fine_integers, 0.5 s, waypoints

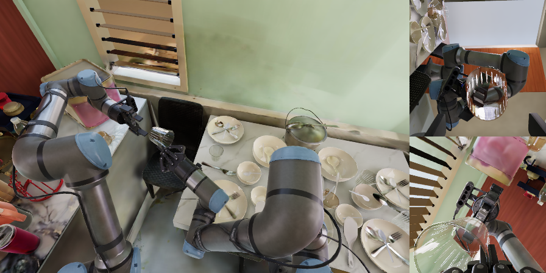R 423 134 315, 68 73 9, -61 63 -49, 4. L 514 211 330, -55 -83 0, 0 0 100, 88. Camera -42 -29 953, 63 -1 -78, -1 -100 1
42349,13401,31545,-9164,11637,2487,350,51377,21101,32969,15254,-4614,-4565,8760

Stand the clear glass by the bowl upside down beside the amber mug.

42370,13431,31536,-9171,11645,2486,49,47181,15236,33163,15259,-4610,-4569,8760
